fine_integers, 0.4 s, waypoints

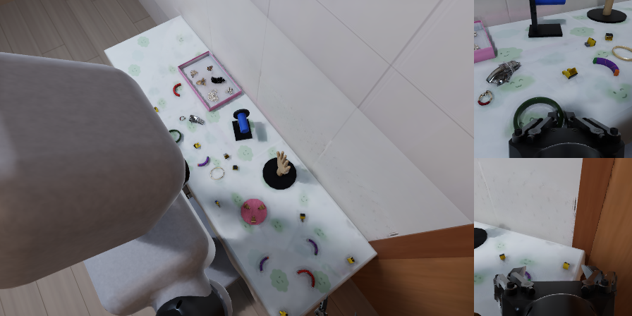R 297 -438 239, 75 32 -58, 39 -92 0, 88. L 159 421 12, 70 -36 -62, -46 -89 0, 11. Camera 107 -174 1105, 21 31 -93, 83 -56 0
29732,-43793,23916,-25873,-5251,-13332,8780,15931,42142,1237,25750,-6255,12543,1113

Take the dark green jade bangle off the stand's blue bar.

29732,-43792,23915,-25873,-5251,-13332,8780,16176,42487,792,25787,-6179,12668,0
